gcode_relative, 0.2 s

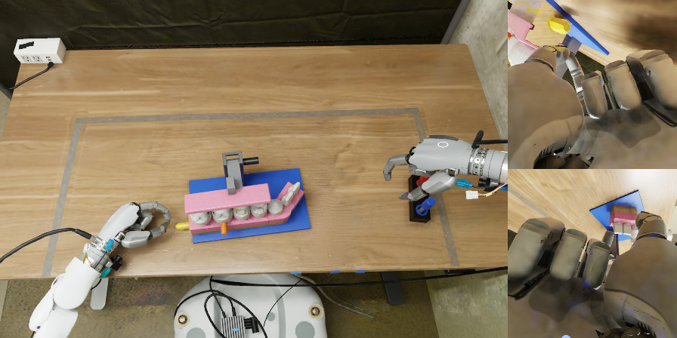R 426 -330 219, -15 32 -94, -91 -42 0, 37, tips -66 -141 228, -62 -188 229, -31 -146 129, -10 -149 126, 9 -156 117. L 432 191 53, 4 -89 -46, 100 5 1, 0, tips -42 162 210, -44 168 214, -20 149 122, 1 151 118, 20 157 110. Camera 107 0 1036, 42 -2 -91, -6 -100 0

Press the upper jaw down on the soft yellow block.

T1 G91 G1 X0.0 Y0.0 Z0.0 A0.0 B0.0 C0.0 S39.3
T2 G91 G1 X0.0 Y-19.1 Z-4.0 A-0.9 B0.0 C0.3 S0.0
